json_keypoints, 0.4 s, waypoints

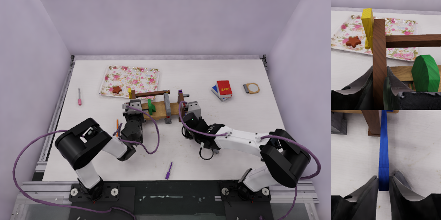R 265 -92 54, 71 14 -69, 20 -98 1, 14. L 348 154 124, 99 11 2, 11 -99 1, 14. Camera -189 24 952, 53 -1 -85, 0 -100 0
{"right": {"points": [180.4, -109.0, 137.3, 261.9, -75.6, 54.1, 268.7, -109.2, 54.4]}, "left": {"points": [228.7, 141.3, 121.9, 349.8, 137.2, 124.2, 346.1, 171.2, 124.0]}}

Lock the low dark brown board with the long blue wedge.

{"right": {"points": [188.7, -106.8, 138.2, 271.5, -79.7, 55.1, 275.5, -99.3, 55.1]}, "left": {"points": [228.6, 141.9, 122.3, 349.0, 144.3, 124.3, 346.9, 164.2, 124.0]}}
